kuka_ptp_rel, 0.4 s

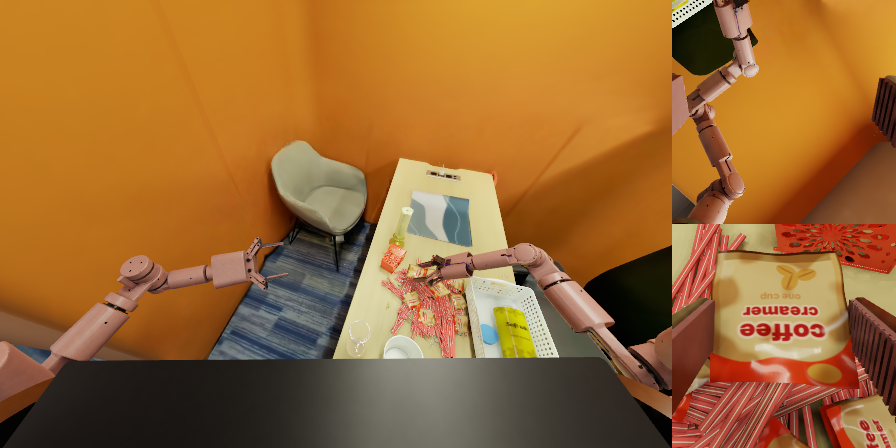R joints -94 61 99 -88 71 68 -63, 481 -314 78, 30 54 -79, 87 -48 0, 60. L joints -80 -85 94 -106 -101 58 -59, 408 141 285, 22 -98 0, 80 18 57, 81. Torso joints 188. Base. Camera 60 0 795, 69 0 -73, -1 -100 0

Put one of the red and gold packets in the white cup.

R: PTP_REL {A1 0.03, A2 -2.37, A3 1.12, A4 -7.18, A5 -0.82, A6 4.49, A7 7.92}
R: GRIP(55.4)
L: GRIP(81.4)
